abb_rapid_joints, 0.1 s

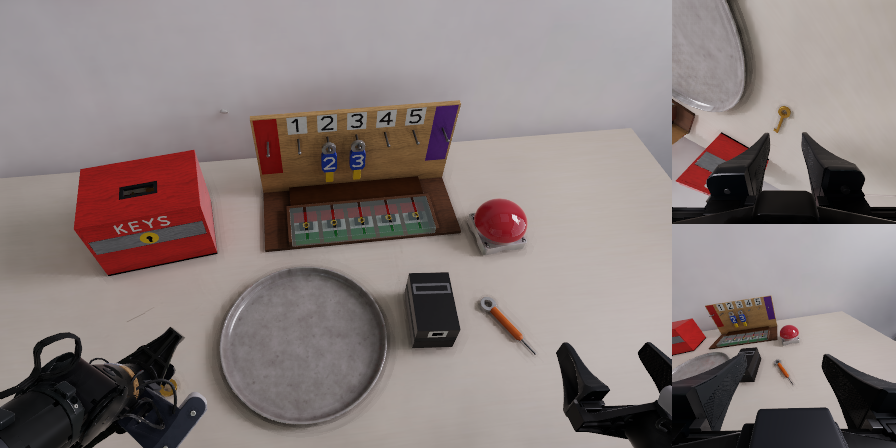R joints -4 0 -2 -9 20 18, 181 -310 188, 97 0 -23, -4 -99 -16, 99. L joints -23 79 -31 21 32 94, 247 250 82, 37 8 -92, -70 68 -23, 42. Camera 14 24 698, 61 -7 -79, -12 -99 0
T_ROB_R: MoveAbsJ [-3.8,0.5,-1.8,-9.3,19.9,18.1], vmax, fine, tool0;
T_ROB_R: g_MoveTo 98.8;
T_ROB_L: MoveAbsJ [-23.2,78.9,-30.8,20.9,31.5,93.5], vmax, fine, tool0;
T_ROB_L: g_MoveTo 42.2;

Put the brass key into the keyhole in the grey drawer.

T_ROB_L: MoveAbsJ [-27.2,88.5,-35.3,26.1,34.1,102.3], vmax, fine, tool0;
T_ROB_L: g_MoveTo 41.3;
